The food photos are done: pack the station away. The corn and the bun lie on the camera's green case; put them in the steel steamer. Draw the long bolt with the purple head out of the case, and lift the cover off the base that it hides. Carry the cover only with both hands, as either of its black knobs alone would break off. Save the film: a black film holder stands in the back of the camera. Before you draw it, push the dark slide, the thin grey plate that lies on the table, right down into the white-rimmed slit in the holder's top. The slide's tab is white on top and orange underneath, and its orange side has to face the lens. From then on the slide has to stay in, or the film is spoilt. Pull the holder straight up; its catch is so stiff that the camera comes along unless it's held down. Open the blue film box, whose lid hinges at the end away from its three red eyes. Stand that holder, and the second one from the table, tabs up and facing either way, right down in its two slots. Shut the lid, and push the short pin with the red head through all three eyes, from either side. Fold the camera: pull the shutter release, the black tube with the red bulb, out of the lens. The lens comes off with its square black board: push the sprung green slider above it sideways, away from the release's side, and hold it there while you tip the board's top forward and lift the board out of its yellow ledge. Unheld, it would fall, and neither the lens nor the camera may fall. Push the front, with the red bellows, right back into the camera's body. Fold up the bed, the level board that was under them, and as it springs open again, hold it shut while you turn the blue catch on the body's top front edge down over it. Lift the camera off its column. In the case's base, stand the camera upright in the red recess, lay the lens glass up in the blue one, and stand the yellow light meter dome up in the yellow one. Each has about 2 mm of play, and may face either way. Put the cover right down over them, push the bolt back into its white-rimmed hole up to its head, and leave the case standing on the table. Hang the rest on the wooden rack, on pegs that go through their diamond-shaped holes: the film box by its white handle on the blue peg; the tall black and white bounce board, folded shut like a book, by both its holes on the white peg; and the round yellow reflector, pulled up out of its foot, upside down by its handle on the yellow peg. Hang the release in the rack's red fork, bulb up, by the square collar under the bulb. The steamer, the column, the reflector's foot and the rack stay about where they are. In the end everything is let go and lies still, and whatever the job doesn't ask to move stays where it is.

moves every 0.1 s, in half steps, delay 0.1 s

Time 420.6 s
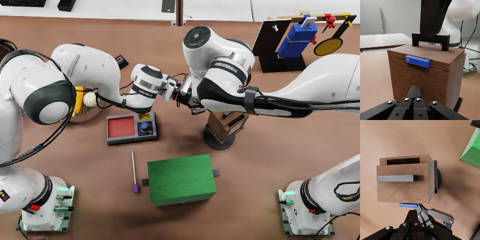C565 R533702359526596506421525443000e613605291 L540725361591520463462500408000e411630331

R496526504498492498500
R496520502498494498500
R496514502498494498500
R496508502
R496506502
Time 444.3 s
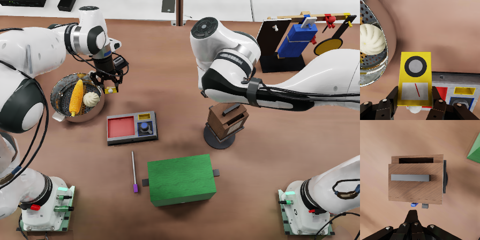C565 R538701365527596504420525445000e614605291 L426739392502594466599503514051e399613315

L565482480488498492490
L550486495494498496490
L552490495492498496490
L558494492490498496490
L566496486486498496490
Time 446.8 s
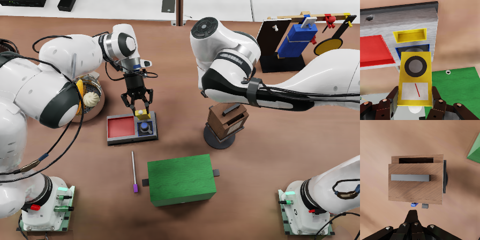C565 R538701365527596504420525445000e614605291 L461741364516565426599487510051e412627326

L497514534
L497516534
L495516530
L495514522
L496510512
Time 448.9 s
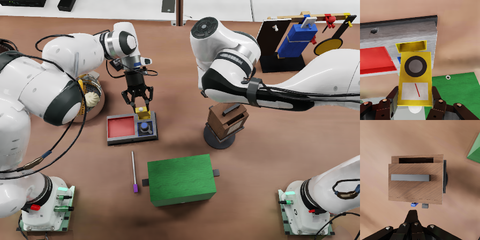C565 R538701365527596504420525445000e614605291 L461743369516567427599488510051e413629329

hold
hold
hold
hold
hold
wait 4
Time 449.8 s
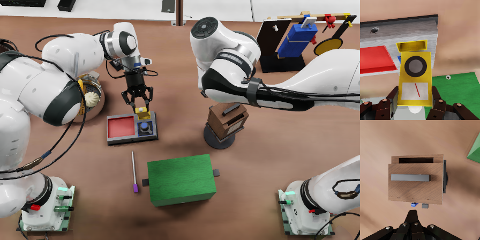C565 R538701365527596504420525445000e614605291 L460743369515567427599488510051e413629328

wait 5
L500510500
L500518500498502498490
L500524500
L502528500
L504532504
L506536506
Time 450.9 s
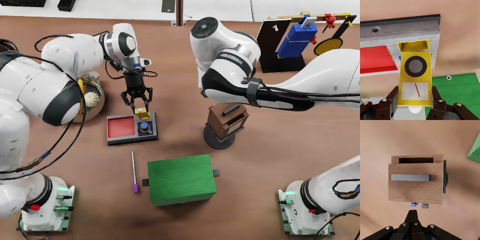C565 R538701365527596504420525445000e614605291 L460744368515567427599489511051e412629328

L506532506
L508528506
L508522508
L508520508
L508518508
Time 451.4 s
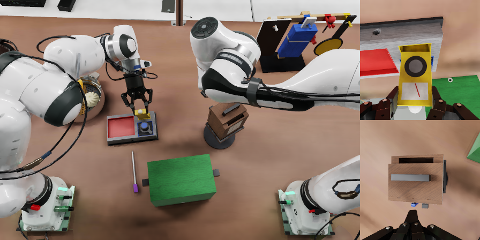C565 R538701365527596504420525445000e614605291 L459746368515567428599490511051e413630328

L508518508
L506518506
L502514504
L500510500
L498508496
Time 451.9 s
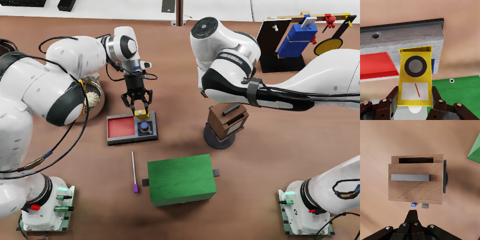C565 R538701365527596504420525445000e614605291 L459748368514567427599489509051e414631329

L494506488
L489506482
L489506482
L489504482
L492508488486496504490
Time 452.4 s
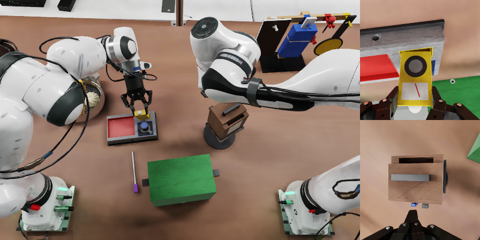C565 R538701365527596504420525445000e614605291 L459748368514567427599488508051e414632330

L496510496474496511490
L500516504462496517490
L507522518457496523490
L513532524465498519490
L513540524476500515490
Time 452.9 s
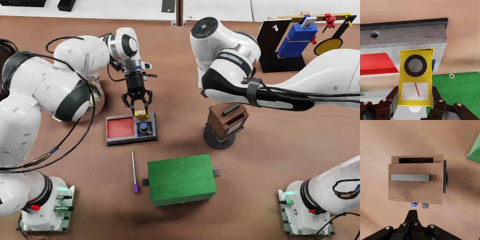C565 R538701365527596504420525445000e614605291 L459749368513557419599493512051e415638335

L513538520486500510490
L512520516492500508490
L510522512498500506490
L510528512
L510534512
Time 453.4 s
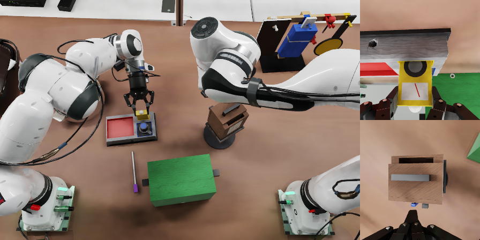C565 R538701365527596504420525445000e614605291 L459752369511551415599497511051e417647341

L510538512
L510534512
L510532512
L510532512
L510532512
L510532512
L510532512
L510532510
L510532510
L510532510
L510532510
R502498500502516504540 L506524508
R504498498504532506540 L504514504500498502490
R508496498504544508540 L502506500
R508496496504550510534 L500498496500500500490
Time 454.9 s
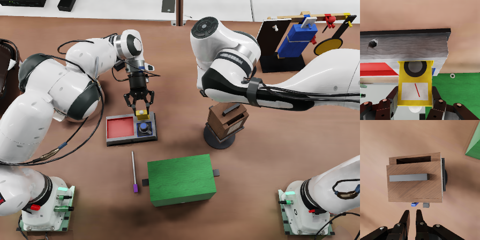C565 R538701366526596504416525452020e614605291 L459752369511551415599497511051e417647341

R510494492504552512521
R510494490504554514509
R512492488504554514500 L500498496500500500525
R514490488504554514500 L500498496500500500525
R516490486504554514500 L500498496500500500525
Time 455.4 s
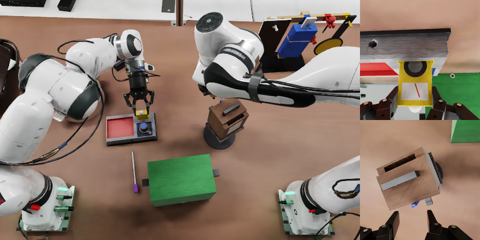C565 R539701366523597500404523483048e614605291 L459752369511551415599497511054e417647341

R518490485504554514500 L500498498500500500518
R520492483504556514500 L498480516500500500506
R522494483504556514500 L497462534
R522496483506556512500 L493444550
R522498483506556512500 L490428564
